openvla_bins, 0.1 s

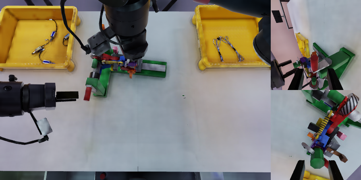R -14 -118 445, 1 29 96, -39 -88 27, 40. L -184 20 450, 86 -2 50, -49 19 85, 39. Camera 602, 0 -29 -96

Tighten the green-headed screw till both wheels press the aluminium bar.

128 128 129 128 128 128 223 128 128 128 128 128 128 219
